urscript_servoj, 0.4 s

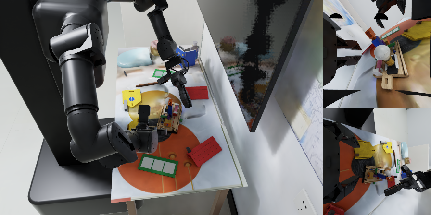R joints -21 -70 82 -113 -22 1 14, 210 -115 84, 11 69 -72, 99 -14 1, 108. L joints -73 40 -124 -86 -69 4 16, 420 15 109, 25 -83 -51, 53 55 -65, 22. Camera 194 -895 1032, 7 70 -71, 100 -9 0
servoj([-0.3607, -1.2218, 1.4351, -1.9693, -0.3867, 0.0198, 0.2363]) # right
rq_move(0) # right
servoj([-1.2686, 0.6957, -2.1678, -1.5034, -1.2102, 0.0618, 0.2741]) # left
rq_move(204) # left

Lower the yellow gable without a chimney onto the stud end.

servoj([-0.2783, -1.2252, 1.4366, -1.9202, -0.3029, -0.0640, 0.2412]) # right
rq_move(1) # right
rq_move(202) # left
